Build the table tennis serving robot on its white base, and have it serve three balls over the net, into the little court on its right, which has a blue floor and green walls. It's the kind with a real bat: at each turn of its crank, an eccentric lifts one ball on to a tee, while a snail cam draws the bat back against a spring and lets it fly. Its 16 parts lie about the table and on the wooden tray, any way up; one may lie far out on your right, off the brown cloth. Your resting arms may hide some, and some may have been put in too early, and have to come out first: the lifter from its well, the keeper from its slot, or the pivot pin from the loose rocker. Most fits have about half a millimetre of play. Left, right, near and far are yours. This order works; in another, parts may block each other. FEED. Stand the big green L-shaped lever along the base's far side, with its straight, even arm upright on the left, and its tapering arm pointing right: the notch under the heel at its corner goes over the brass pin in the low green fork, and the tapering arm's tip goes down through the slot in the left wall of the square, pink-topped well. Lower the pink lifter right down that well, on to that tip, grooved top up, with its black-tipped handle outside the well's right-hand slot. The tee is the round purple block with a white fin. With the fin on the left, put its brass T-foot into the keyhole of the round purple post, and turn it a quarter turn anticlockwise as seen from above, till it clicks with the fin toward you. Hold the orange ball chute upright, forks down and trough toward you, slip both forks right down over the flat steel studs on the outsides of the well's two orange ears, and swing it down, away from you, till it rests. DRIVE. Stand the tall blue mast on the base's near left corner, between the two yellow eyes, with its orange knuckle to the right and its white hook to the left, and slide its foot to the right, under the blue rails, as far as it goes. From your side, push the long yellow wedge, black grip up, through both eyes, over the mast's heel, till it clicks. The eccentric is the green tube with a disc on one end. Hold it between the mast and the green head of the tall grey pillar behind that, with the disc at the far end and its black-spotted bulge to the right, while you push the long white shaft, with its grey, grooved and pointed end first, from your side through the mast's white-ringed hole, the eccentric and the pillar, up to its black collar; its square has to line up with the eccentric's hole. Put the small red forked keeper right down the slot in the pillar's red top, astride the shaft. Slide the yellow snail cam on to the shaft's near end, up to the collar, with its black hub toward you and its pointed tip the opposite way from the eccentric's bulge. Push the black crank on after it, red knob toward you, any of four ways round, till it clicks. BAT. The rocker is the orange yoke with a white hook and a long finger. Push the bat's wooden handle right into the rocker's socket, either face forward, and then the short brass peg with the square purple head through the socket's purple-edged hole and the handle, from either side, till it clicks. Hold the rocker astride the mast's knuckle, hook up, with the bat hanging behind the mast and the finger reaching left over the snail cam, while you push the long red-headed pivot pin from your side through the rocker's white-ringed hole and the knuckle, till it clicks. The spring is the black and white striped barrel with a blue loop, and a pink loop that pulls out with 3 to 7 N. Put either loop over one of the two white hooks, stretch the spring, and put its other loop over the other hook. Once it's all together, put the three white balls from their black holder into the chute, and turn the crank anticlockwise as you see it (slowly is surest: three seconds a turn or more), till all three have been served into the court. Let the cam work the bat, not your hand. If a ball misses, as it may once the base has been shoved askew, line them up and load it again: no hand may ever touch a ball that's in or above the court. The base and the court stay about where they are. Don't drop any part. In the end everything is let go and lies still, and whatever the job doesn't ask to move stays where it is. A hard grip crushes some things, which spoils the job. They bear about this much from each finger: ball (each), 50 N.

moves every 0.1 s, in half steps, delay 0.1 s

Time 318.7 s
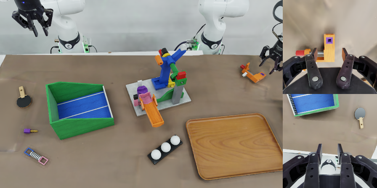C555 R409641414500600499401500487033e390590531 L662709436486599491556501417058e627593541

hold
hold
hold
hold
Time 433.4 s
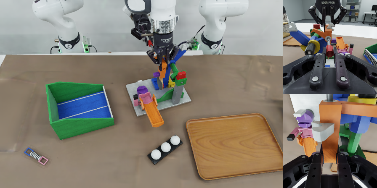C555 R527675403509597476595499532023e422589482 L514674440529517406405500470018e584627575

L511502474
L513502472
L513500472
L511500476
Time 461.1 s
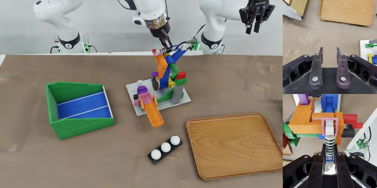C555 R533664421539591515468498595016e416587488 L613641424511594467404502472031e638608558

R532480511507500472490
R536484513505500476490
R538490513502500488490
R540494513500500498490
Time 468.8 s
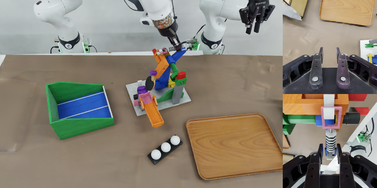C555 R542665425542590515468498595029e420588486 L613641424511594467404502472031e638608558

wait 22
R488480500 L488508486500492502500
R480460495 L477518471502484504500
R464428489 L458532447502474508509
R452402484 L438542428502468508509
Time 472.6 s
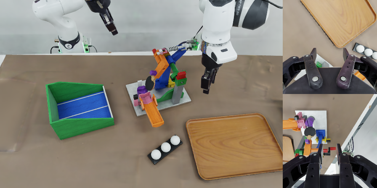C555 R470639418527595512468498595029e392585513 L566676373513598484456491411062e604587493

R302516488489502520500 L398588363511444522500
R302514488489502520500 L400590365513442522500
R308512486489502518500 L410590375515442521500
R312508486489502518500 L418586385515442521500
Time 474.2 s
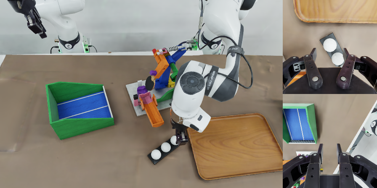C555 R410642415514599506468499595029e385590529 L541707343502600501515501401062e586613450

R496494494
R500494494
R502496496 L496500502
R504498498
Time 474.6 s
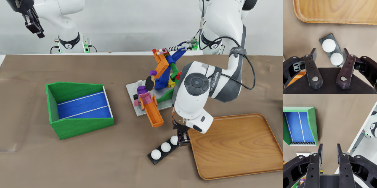C555 R408641415513599504468500595029e385590529 L541707342500600501516501401062e587613450

R504500498
R504502498
hold
hold
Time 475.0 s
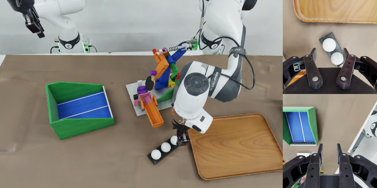C555 R409641415513599504469500595029e385590529 L541707342500600501515501401062e587613450

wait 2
L502514500
L502528500
L502546502
L502560502
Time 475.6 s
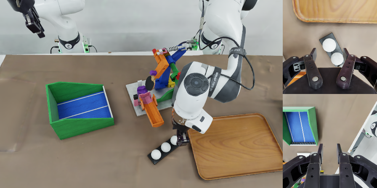C555 R409641415512599504469500595029e385590529 L541709342500600501515501401062e587614449

L502562502
L502556502
L502544500
L502534500
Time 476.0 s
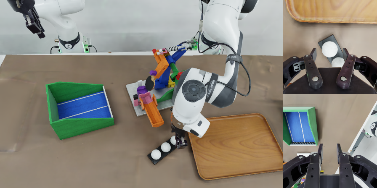C555 R409641415512599505469499595029e385590529 L541717343500600501515501401062e586615448

L502522500
L502512500
L502508500
L502506500
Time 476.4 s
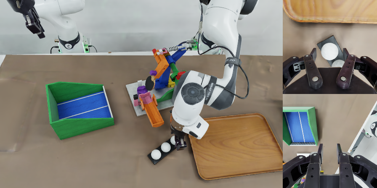C555 R409641414512599505469499595029e385590529 L541719343500600501515501401062e586616448

L502506500
L502506500
L502506500
L502506500
L502504500498500498460
L502502500498500498460
L502500500498500498460
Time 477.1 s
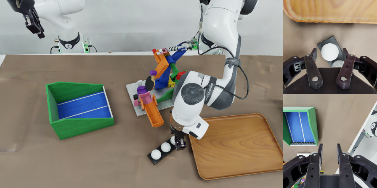C555 R409641414512599505469499595029e385590529 L541720343500600501515501401053e586616448

L502500500500500498460
L502498500500500498461
L502498500500500498461
L502498500500500498461
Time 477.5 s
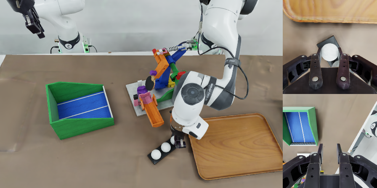C555 R409641414512599505469499595029e385590529 L541720343500600501515501401039e586616448

hold
hold
hold
hold
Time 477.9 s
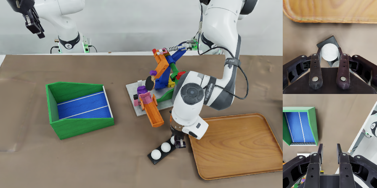C555 R409641414512599505469499595029e385590529 L541720343500600501514501401039e586616448

hold
hold
hold
hold
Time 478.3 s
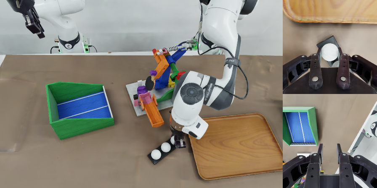C555 R409641414512599505469499595029e385590529 L541720343500600501515501401039e586616448

L502478500
L500460498
L498426500500506502490
L496398502500510504490
L485372520506534512490
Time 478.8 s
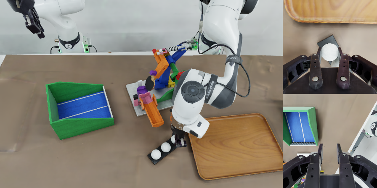C555 R409641414512599505469499595029e385590529 L541713342500600501514501401039e587615449

L475358537509554518490
L458366557515570527490
L442380570519578533490
L427406580521582537490
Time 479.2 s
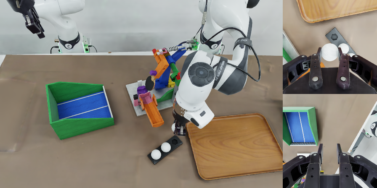C555 R409641414512599505469499595029e385590529 L538692349495599509484508402039e590610452

L421426581521584539490
L417446583521584539490
L417458583521584539490
L417476579523584541490
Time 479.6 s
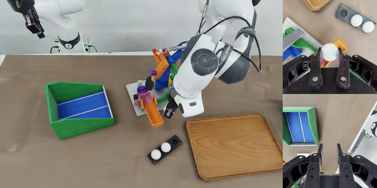C555 R409641414512599505469499595029e385590529 L529682362488596523444513418039e592609452

L418492573523584541490
L422524561523580541490e471554461
L428548552523576541490e467564455
L443578532519560535490
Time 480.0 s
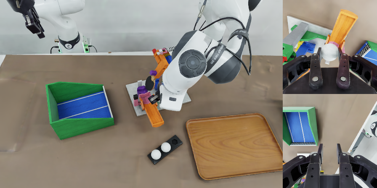C555 R409641414512599505469499595029e385590529 L520682373487591539414510450039e590613449

L453596518515546529490
L462592509511528522490
L468582503507516518490
L470560497502508514490
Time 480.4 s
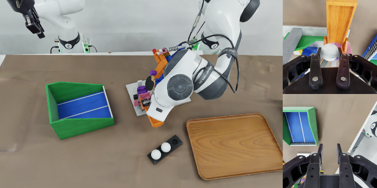C555 R409641414512599505469499595029e385590529 L518697376489587547406506467039e588619445

L472542497500504512490
L476524501500504512490
L478512503500504510490
L480508503500504510490
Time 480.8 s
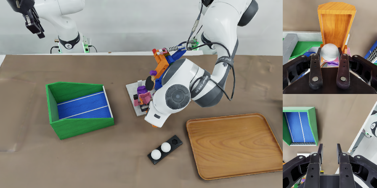C555 R409641414512599505469499595029e385590529 L517701375488587548406505467039e587621443

L480508503500502510490
L480508503500502510490
L480508503500502510490
L484506505502502508490
L490502504
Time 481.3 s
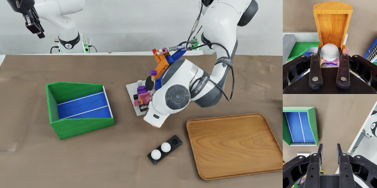C555 R409641414512599505469499595029e385590529 L515702376486587548405502468039e587621443

L496500500
hold
hold
hold
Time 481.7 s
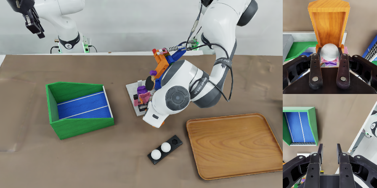C555 R409641414512599505469499595029e385590529 L515702376485586548405501468039e587622443

hold
hold
L500498500498500500514
L500498500498500500514
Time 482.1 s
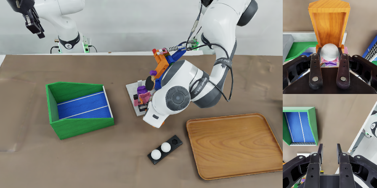C555 R409641414512599505469499595029e385590529 L515702376485586548405501468039e587622443

L500498500500500500514
L502498500500500500509
hold
hold
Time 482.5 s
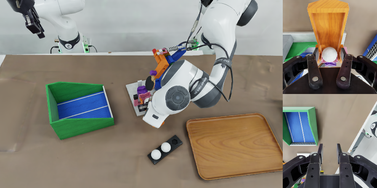C555 R409641414512599505469499595029e385590529 L514702376485587548405501468053e587622443

hold
hold
hold
hold
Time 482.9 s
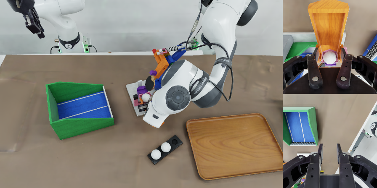C555 R409641414512599505469499595029e385590529 L514702375485587547405501468053e587621443

hold
L502482498
L504464492
L507440484
L509424478498502500500
L515440456486512504500
L522464439476524505500
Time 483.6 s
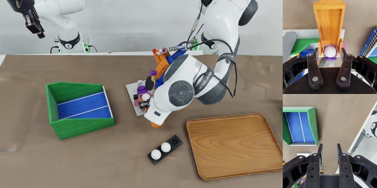C555 R409641414512599505469499595029e385590529 L515692373484587546405498470053e587621443

L539498407462538503508
L552522380452548500508
L557538360448556498510
L557548352446560496500
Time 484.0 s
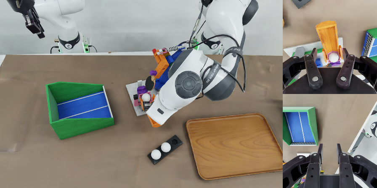C555 R409641414512599505469499595029e385590529 L522691358488595530401490493061e587622443

L549558362450560492500
L542562373454556488500
L531560403462550487500
L522558427468544487500
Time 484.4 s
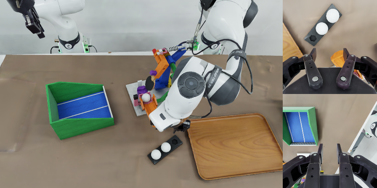C555 R409641414512599505469499595029e385590529 L529697340496600509403494524063e587624441

L513562454478528489500
L511566476486516490500
L510552486492508492500
L508536490494504492500
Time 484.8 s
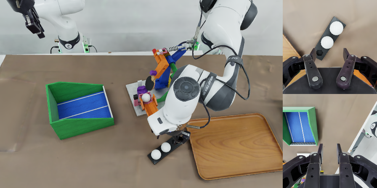C555 R409641414512599505469499595029e385590529 L530705336498600502406498535063e587625441

L508520488494504494500
L508512488494502494500
L508512488494502494500
L508512488496502494500
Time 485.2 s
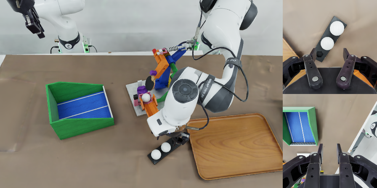C555 R409641414512599505469499595029e385590529 L530706336498600501407498536063e587625441

L504512492
L500508494
L496506496
L494504498
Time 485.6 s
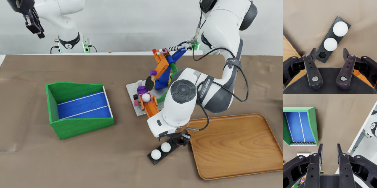C555 R409641414512599505469499595029e385590529 L531707335501600500407501537063e587626441

L496500498
L498498498
L498498496
L500498496
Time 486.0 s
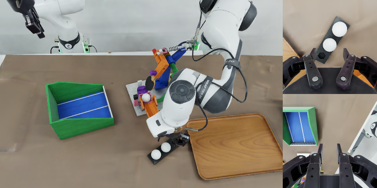C555 R409641414512599505469499595029e385590529 L531707335501600500407501537063e587626440

hold
hold
hold
hold
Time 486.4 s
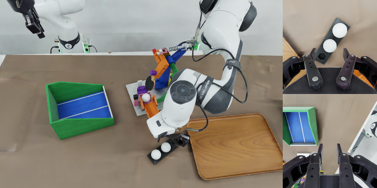C555 R409641414512599505469499595029e385590529 L531707334500600499407501537063e587626440

hold
hold
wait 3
L500512502
L500528500
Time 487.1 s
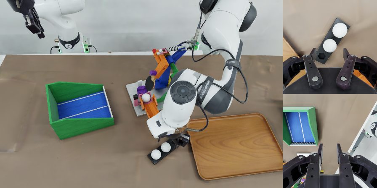C555 R409641414512599505469499595029e385590529 L531708334501600500407501537063e587627440

L500544502
L500556502
L498556500
L500552500
